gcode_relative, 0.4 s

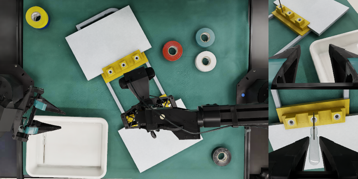R -42 -34 177, -1 -3 -100, 36 -93 2, 10. L -75 230 196, -28 -88 -37, -95 31 -1, 39. Camera 33 20 884, -2 -2 -100, 2 -100 2

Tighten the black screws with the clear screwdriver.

T1 G91 G1 X44.7 Y24.3 Z0.4 A0.3 B-0.2 C39.1 S0.0
T2 G91 G1 X0.0 Y0.0 Z0.0 A0.0 B0.0 C0.0 S40.3
